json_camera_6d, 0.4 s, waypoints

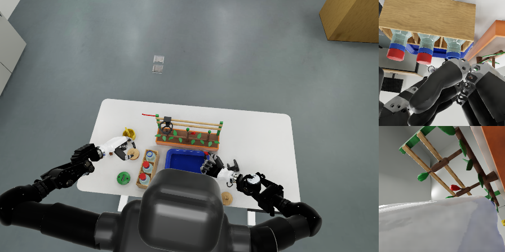R 84 129 1100, -33 -92 22, -60 39 70, 14, tips -36 137 188, -37 174 197, -41 131 146, -61 134 136, -82 139 129. L -258 118 1063, 82 38 42, 10 -83 55, 34, tips 52 110 186, 56 179 197, 56 125 144, 76 130 135, 97 134 126. Camera 1180, 2 -44 -90
{"right": {"position": [0.084, 0.129, 1.100], "rotation": [0.728, -0.102, 0.678, -0.598, 0.389, 0.701], "gripper": 0.014, "thumb": [-0.036, 0.137, 0.188], "index": [-0.037, 0.174, 0.197], "middle": [-0.041, 0.131, 0.146], "ring": [-0.061, 0.134, 0.136], "little": [-0.082, 0.139, 0.129]}, "left": {"position": [-0.258, 0.118, 1.063], "rotation": [-0.560, 0.414, 0.718, 0.096, -0.828, 0.553], "gripper": 0.034, "thumb": [0.052, 0.110, 0.186], "index": [0.056, 0.179, 0.197], "middle": [0.056, 0.125, 0.144], "ring": [0.076, 0.130, 0.135], "little": [0.097, 0.134, 0.126]}}

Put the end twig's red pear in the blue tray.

{"right": {"position": [0.053, 0.163, 1.110], "rotation": [0.478, 0.423, 0.770, -0.879, 0.241, 0.413], "gripper": 0.000, "thumb": [-0.036, 0.136, 0.188], "index": [-0.037, 0.174, 0.197], "middle": [-0.041, 0.131, 0.146], "ring": [-0.061, 0.134, 0.136], "little": [-0.082, 0.139, 0.129]}, "left": {"position": [-0.258, 0.118, 1.063], "rotation": [-0.560, 0.413, 0.718, 0.097, -0.828, 0.552], "gripper": 0.039, "thumb": [0.052, 0.111, 0.186], "index": [0.056, 0.178, 0.197], "middle": [0.056, 0.125, 0.144], "ring": [0.076, 0.130, 0.135], "little": [0.097, 0.134, 0.126]}}
